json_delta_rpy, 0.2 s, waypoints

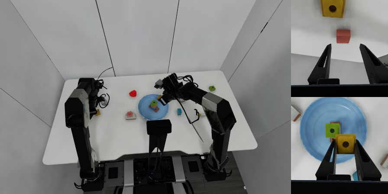R 350 -71 117, 40 40 -82, 71 -71 0, 31. L 305 365 62, -15 37 -91, -91 -41 -1, 55. Camera -151 44 878, 56 -3 -83, -7 -100 -1

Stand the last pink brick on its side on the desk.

{"right": {"position": {"x": 1.4, "y": 3.0, "z": -7.0}, "rotation": {"roll": -0.1, "pitch": 0.0, "yaw": -0.4}, "grip": 0.19}, "left": {"position": {"x": -1.1, "y": 14.2, "z": -4.4}, "rotation": {"roll": 0.0, "pitch": 0.2, "yaw": 0.2}}}
